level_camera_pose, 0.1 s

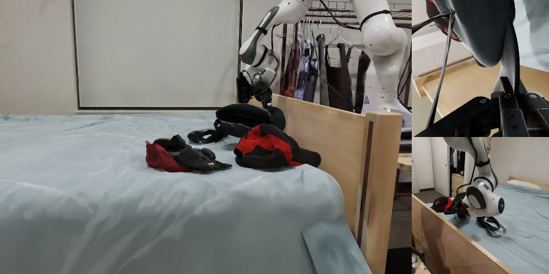R 255 175 1346, 11 47 -88, 15 86 48, 6. Camera 304, 0 20 98, 100 0 0
R564544587511547412515586548006

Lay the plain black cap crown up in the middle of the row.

R561550587521534408535585539000
